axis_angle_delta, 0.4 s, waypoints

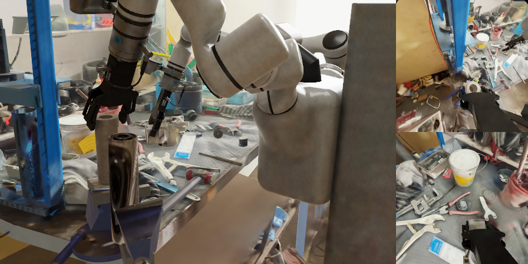R 496 -17 49, 24 29 -93, 78 -63 0, 50. L 216 423 229, 46 -10 -88, -21 -98 0, 61. Camera -332 928 429, 54 -79 -30, -82 -57 0

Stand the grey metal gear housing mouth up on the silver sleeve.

right position: -1.3 -0.2 4.8; rotation: 0.66 -0.57 0.49 4.1; gripper: 1.0
left position: -1.7 -1.1 4.4; rotation: -0.77 0.35 0.53 8.4; gripper: 6.2
